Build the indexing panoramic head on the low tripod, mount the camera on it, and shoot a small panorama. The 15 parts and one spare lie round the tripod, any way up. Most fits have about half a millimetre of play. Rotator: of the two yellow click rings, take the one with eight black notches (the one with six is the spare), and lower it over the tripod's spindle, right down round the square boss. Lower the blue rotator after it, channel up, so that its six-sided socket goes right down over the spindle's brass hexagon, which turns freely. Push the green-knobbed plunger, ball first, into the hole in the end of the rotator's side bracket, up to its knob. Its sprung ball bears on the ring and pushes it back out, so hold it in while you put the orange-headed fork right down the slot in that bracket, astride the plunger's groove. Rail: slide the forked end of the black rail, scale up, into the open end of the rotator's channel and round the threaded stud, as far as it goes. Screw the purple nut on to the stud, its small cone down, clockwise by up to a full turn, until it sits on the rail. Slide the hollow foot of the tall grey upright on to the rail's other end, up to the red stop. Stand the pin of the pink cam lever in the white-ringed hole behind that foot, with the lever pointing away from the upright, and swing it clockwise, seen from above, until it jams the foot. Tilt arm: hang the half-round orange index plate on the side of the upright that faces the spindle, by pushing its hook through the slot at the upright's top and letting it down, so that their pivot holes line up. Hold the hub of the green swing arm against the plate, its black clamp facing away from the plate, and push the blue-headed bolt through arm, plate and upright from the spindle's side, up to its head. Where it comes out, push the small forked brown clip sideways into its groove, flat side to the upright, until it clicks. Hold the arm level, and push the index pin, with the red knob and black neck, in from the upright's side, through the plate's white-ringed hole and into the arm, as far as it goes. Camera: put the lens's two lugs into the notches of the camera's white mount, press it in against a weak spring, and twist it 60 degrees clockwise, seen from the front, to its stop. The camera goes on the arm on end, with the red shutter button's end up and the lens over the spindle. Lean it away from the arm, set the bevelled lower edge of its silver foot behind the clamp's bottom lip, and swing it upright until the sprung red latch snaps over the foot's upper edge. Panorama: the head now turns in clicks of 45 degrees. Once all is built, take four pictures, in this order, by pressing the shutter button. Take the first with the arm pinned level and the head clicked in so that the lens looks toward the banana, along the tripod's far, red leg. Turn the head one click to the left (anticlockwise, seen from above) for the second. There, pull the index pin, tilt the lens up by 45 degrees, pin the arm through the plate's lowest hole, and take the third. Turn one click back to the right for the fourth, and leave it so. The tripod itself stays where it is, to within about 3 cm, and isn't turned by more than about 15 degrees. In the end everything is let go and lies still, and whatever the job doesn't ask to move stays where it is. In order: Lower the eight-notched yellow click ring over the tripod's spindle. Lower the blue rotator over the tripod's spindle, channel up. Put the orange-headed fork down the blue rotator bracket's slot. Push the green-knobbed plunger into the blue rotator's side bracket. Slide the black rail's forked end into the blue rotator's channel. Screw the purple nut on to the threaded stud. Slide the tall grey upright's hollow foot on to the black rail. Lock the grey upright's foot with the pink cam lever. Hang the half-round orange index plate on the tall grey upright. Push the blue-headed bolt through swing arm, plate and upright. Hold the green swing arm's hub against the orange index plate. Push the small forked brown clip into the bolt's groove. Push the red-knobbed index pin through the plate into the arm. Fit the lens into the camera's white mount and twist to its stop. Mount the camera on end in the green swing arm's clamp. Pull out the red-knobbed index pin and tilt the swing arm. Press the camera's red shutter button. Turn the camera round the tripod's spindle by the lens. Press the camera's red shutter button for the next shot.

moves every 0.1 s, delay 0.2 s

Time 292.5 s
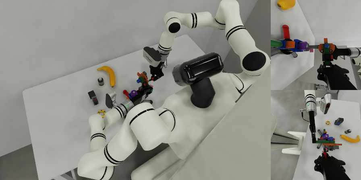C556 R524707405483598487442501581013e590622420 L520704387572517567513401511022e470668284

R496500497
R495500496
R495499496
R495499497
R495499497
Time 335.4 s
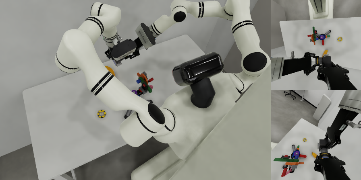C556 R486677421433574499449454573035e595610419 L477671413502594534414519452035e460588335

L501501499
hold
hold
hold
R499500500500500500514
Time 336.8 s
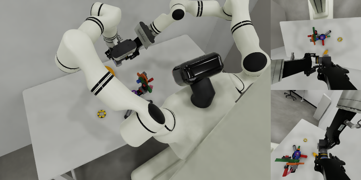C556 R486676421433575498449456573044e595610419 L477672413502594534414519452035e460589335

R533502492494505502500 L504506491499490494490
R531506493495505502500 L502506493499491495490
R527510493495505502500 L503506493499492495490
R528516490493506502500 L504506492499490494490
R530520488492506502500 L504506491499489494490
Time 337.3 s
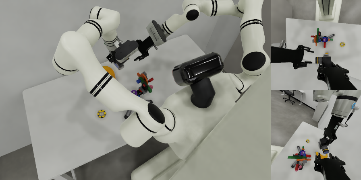C556 R498674416431572497454459579044e607608418 L479674410506594532425525439035e458589333

R519512494495503501500 L501504495499494496490
R519514494495503501500 L502504495499494496490
R523517489493505502500 L503506493499490494490
R530523486492506502500 L505507491499490494490
R517513493495504502500 L501504494499494497490
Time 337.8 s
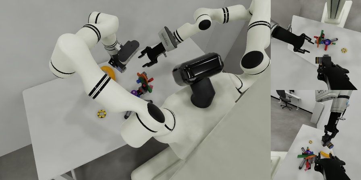C556 R509681411428569494461467586044e620611417 L481677407509594532438531428035e457589331

R516516493495503501500 L502503495499494496490
R518521490494504502500 L503505493498490494490
R525529487493504501500 L504507491498490494490
R515516493496502501500 L502504495499494497490
R513519493496503500500 L502504495499494496490e495506497
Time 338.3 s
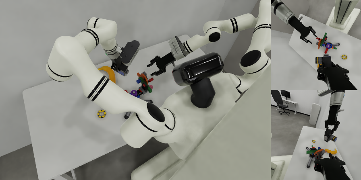C556 R519691405425566492468475591044e629615414 L483679403513594531453534418035e456589329

R514525491495503501500 L504505493498491494490e494506495
R519531487494503501500 L503508489497489494490
R511519493495504501500 L502505494498494497490
R511520494496502501500 L502504495499494496490
R513525492495503502500 L504506493498491494490
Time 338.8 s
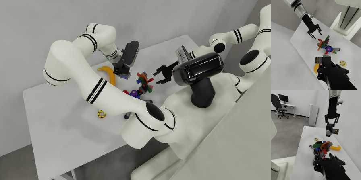C556 R527702401424564491473481594044e636623410 L484682400516594531468534412035e454590327

R518532490492505501500e526545474 L504507491497490494490
R511519493494503501500e521535478 L502504495498494497490
R515525488491505499500 L502504495498494497490
R515527491494503501500 L504505493498490495490
R519533488492504501500e518541461 L505506491497489494490e495505493
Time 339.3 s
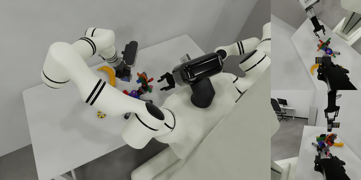C556 R533713398422562490476486596044e644637403 L486684397519593530483533407035e453590325

R512521489492504500500 L502504494498494496490e495506496
R511520489493503501500 L502506493498494496490
R514525492495503502500 L505508491497490494490
R516529487492504500500 L505507491497490494490
R511522489493504501500 L505507490496488493490
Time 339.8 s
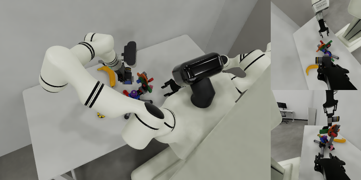C556 R540725395420559488479492597044e649651390 L488687394523593529500530405035e452592323

R510519492495503501500 L506508488495485491490
R507512493496502500500 L506510487495485491490
R501503497 L506510487494485491490
L507510487494485491490
L507510488494485492490
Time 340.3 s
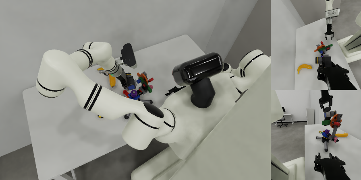C556 R545735391419558487483500599044e650658380 L491691388529592528528520406035e450593320

L507509487494485492490e494509493
L507508489495487492490e493511492
L503508490496492495490
L504506493496493496490
L507504496497493496490
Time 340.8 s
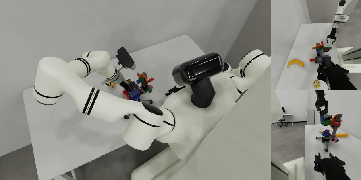C556 R545735391419558487483500599044e650658380 L494695382534590527552506415035e448596317

L506504496497495496490
L506503499498497498490e497507501
L506502502
L508502502
L507502502499500499490
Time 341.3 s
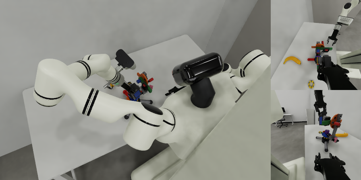C556 R545735391419558487484500599044e650658380 L496697381536589527560500420035e448597317

L504501502
hold
hold
hold
hold
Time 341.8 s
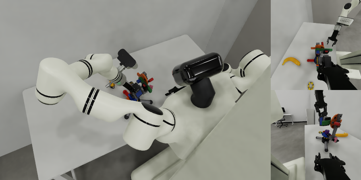C556 R545735391419558487484500599044e650658380 L498698382537589526560499420035e448598319

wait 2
L502502500502500500490
L503504500504501500490
L503504500504501500490
L502504501504501500490
L503504501504501500490
L503505500504501501490
L502503500e497508496
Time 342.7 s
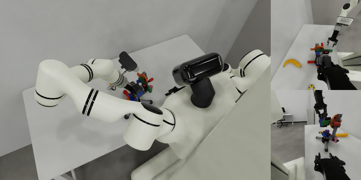C556 R545735391419557487484500599044e650658380 L499699383537588531559503419035e447599318

Le497508496
L501501499
L502501500
L503500501
L503500501
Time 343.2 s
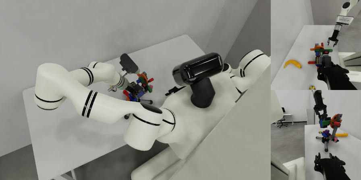C556 R545735391419557487484500599044e650658380 L500700383537587533559506419035e446601317

L503499502
L503499502
L502501501e498507499
L501502500e497508498
L500504499
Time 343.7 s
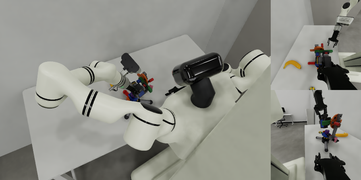C556 R545735391419557487484500599044e650658380 L501700384537587533559506419035e447601318

L500503500
hold
hold
hold
hold
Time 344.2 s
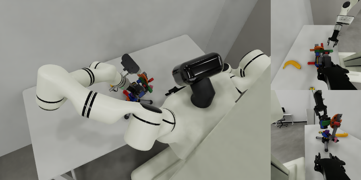C556 R545735391419557487484500599044e650658380 L501701383537587533558506419035e446603319

L501498501498500503490
L502497502495500506490
L503496503495502508490
L503496502496502507490
L503496502496502507490
L503496502496501507490
L503497502496501506490
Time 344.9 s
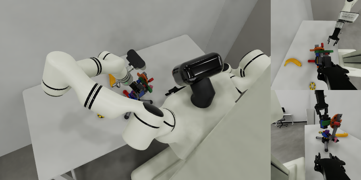C556 R545735391419557487484500599044e650658380 L502700384528592526558505419035e450599326

L502497501497501505490e506501514
L502498501497500505490e505503512
L502499501497500504490
L502499501498501504490
L502498501498501503490
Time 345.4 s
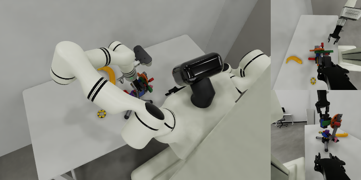C556 R545735391419557487484500599044e650658380 L503699385519596520558506419035e454597334

L502498501498501503490
L502499501498500503490
L502499501498500503490
L502499500498500503490
hold
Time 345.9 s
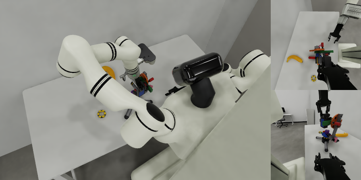C556 R545735391419557487484500599044e650658380 L503698385513598517558506418035e458596338

L501499501498500502490
hold
hold
hold
hold
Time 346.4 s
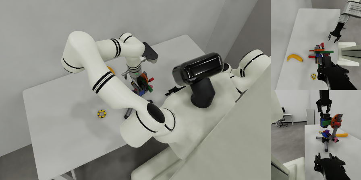C556 R545735391419557487484500599044e650658380 L504697386510599514558506419035e460596341

L499501499502501497490
L498502498504501495490
L497502498504500494490
L497502499504500495490
L498501500504499495490
L499501500503500496490
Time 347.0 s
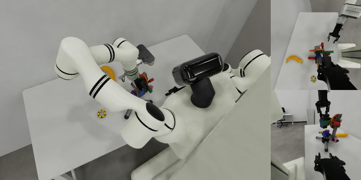C556 R545735391419557487484500599044e650658380 L503699385516597518557506418035e456597336

L500500500500500500490
L500500500500500500490
hold
hold
L501499501499500502490
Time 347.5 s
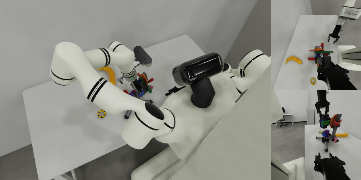C556 R545735391419557487484500599044e650658380 L503699384520596520557505418035e454598333

L501498502498500504490
L502497503497501505490
L502497502497500506490
L501499501498500504490
hold
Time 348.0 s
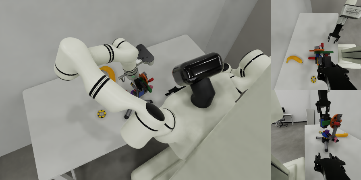C556 R545735391419557487484500599044e650658380 L503698385515597518558506418035e456597336

hold
hold
hold
L499500500500500500514
L499500500500500500511
L500500500500500500509
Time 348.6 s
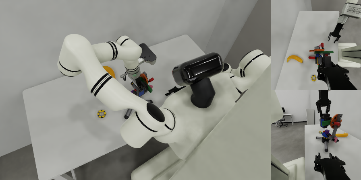C556 R545735391419557487484500599044e650658380 L504698385513598517557506418035e458596339

hold
hold
hold
R498495505500500497474 L499491498
R496490510500500494474 L497481497
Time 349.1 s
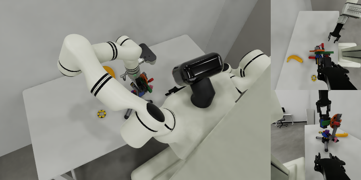C556 R545735391419557487484500599044e650657382 L503698385513598517557506418045e457596338

R493479521503499489484 L495477497505500495500
R492474527503499485500 L493478496510500491500
R488468535507497486500 L490488495510498490500
R487468535507497487500 L491496497510498490500
R488473527506496491500 L494500496508499492500
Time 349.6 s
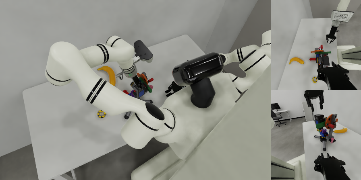C556 R543728397431571486489509599020e643640401 L502689384522594525556509417045e453593327

R487478521504501489500 L494500496509499491500
R486481519501507485500 L494499497512499488500
R477484514504507491500e468488512 L491502495512497487460
R479497504503513495500e477510508 L491503494512497487460
R485508493501514496500 L493505494512497486469
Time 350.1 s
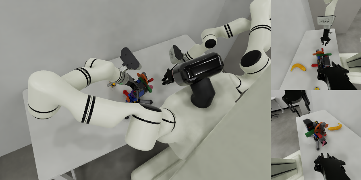C556 R537717409448585492499508600020e624618416 L500688384539582543556516419038e446599306

R481507493502513497500 L493508494510496485489
R481508493501513498500 L494510493510497484500
R482509491501513499500 L496510493511498484500
R485513494501508500500 L498511493511498483500
R486515495500503500500 L498509495512499484500
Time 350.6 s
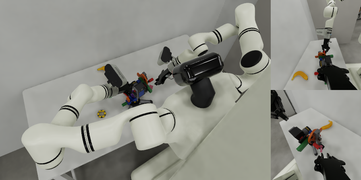C556 R528720408454588508530507595020e612627420 L496689382554559560559524423000e446622285

R494510500 L498509497512499484500e523550490
R498503499 L499508498513499484500e522545499
L498508499513499484500
L498507499514499485500
R500500502 L499506501513500486500
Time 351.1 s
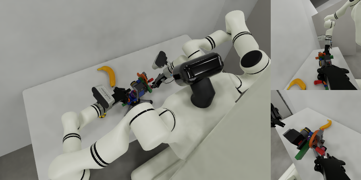C556 R524724406455589511535507593020e606635419 L494695380565528570565526429000e456649278

R500500502 L501505502512500487500
L502501503508500492500
L505499504503500496500
L505497506
L505499506502500499500
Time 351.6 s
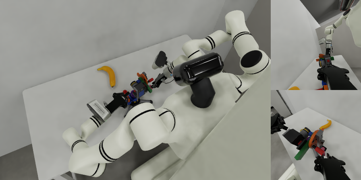C556 R524724407455589511535506593020e606635419 L493699379568503573570525434000e464664287

L506500505
L506500505502500498500
L504500503
L502499501
hold
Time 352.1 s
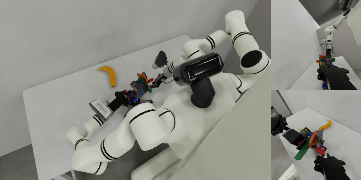C556 R524724407455589511535506593020e606635419 L495699381568500573571526434000e465666289

hold
R499502500500501499500
R498505499500503498500
R497505497499503497500
R496505497499503497500
R497503498
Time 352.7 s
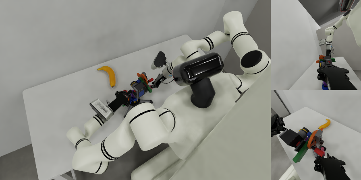C556 R524725407457589512538506592020e604636419 L496698382568499573571526434000e465666289

R497502498
R498502499
R498502499
R499502499
R499502500
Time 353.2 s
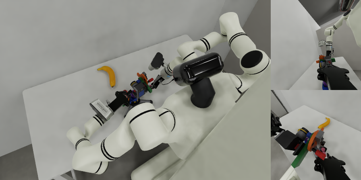C556 R523727407459590513541505591020e601637419 L496698382568499573571526434000e465666289

R499502499
R499501498
hold
hold
R500500499500500500480
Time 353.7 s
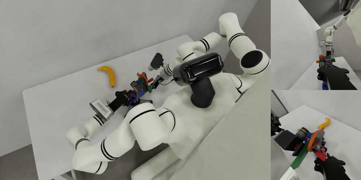C556 R522727407459590513541505591020e600637419 L496698382568499573571526434000e465666289

R500500499500500500480
R500500500500500500491
R500500500500500500491
R500500500500500500491
R500500500
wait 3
R500501500
R500502500
R501502500
R501503499
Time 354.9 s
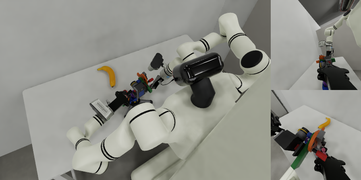C556 R522727407459590513540505591009e600637419 L496698382568499573571526434000e465666289

R500500500
hold
hold
hold
R499501500500504500492
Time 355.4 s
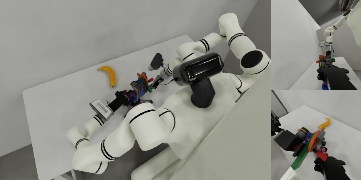C556 R522727407459590513541505591009e600638419 L496698382568499573571526434000e465666289

R499501499500508500492
R500501498501508500492
R500501497501508500492
R499501498500508500492
R499501498500507500492
